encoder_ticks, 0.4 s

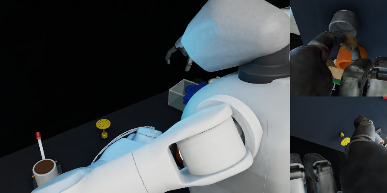R joints 135 -65 -30 109 -60 36 -27, 449 -224 300, -11 16 -98, -98 15 13, 95, tips -67 -39 198, -70 -150 199, -27 -76 98, -7 -80 92, 11 -87 83. L joints 62 -58 -2 125 -124 19 -10, 249 40 70, -13 -13 -98, 76 -65 -1, 22, tips -46 81 195, -46 113 196, -22 76 100, -3 78 94, 16 85 83. Camera -194 547 797, 63 -56 -55, -66 -75 0
3583,1310,1703,3286,1369,2454,1736,95,-67,-39,198,-70,-150,199,-27,-76,98,-7,-80,92,11,-87,83,2752,1385,2021,3474,639,2268,1937,22,-46,81,195,-46,113,196,-22,76,100,-3,78,94,16,85,83

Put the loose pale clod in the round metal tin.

3583,1310,1703,3286,1369,2454,1736,95,-67,-39,198,-70,-150,199,-27,-76,98,-7,-80,92,11,-87,83,2747,1401,2000,3479,620,2256,1940,14,-46,80,195,-46,113,196,-22,76,100,-3,78,94,16,85,83
